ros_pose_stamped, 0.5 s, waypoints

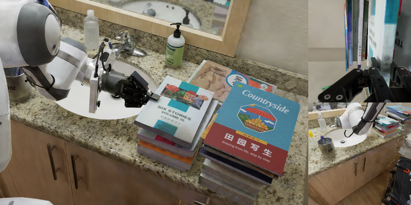R 338 463 128, 87 -48 -11, -10 4 -99, 22. Camera 210 -266 813, 13 72 -68, 99 -10 8
pose: {position: {x: 0.3378, y: 0.4630, z: 0.1275}, orientation: {x: -0.382, y: 0.638, z: -0.579, w: 0.334}}
gripper: {position: 0.0222}

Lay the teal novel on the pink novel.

pose: {position: {x: 0.3517, y: 0.4574, z: 0.1223}, orientation: {x: -0.368, y: 0.639, z: -0.585, w: 0.336}}
gripper: {position: 0.0001}
